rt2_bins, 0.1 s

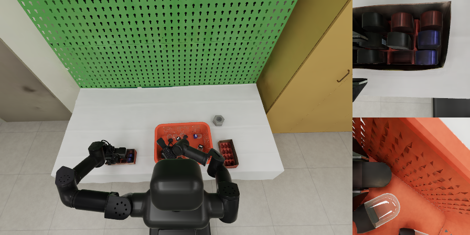R 416 105 25, 29 24 -93, 64 -77 0, 36. L 350 479 101, -1 -1 -100, -100 -2 1, 53. Camera -89 -21 1403, 53 3 -85, 1 -100 -2

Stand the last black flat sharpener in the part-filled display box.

0 128 128 128 128 128 128 255 129 127 137 127 127 129 122
